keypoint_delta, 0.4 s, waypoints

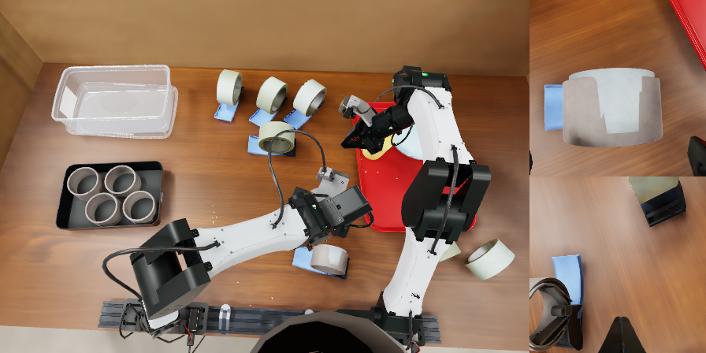R 201 752 407, -62 78 -2, 38 32 87, 0. L 132 778 251, 19 86 48, 93 0 -38, 92. Camera 908, 0 92 39, 100 0 0

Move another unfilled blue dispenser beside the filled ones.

L504526505506500495498502500
